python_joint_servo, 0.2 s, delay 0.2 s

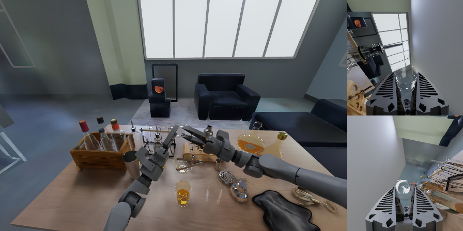R joints -47 -57 -53 -86 115 -21 51, 396 -37 304, 43 87 24, 39 6 -92, 65. L joints 89 -1 4 -102 -67 20 -37, 397 11 308, 77 -51 37, -47 -7 88, 73. Base. Camera -117 23 696, 87 -1 -50, -2 -100 -1
right.servo_j([-0.822, -0.990, -0.932, -1.501, 2.006, -0.361, 0.898])
right.gripper.move(0.065)
left.servo_j([1.554, -0.010, 0.063, -1.773, -1.175, 0.341, -0.653])
left.gripper.move(0.073)
base.move(0.000, 0.000, 0.000)

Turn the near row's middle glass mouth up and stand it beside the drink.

right.servo_j([-0.822, -0.990, -0.932, -1.503, 2.008, -0.361, 0.898])
right.gripper.move(0.100)
left.servo_j([1.554, -0.011, 0.063, -1.773, -1.171, 0.341, -0.652])
left.gripper.move(0.067)
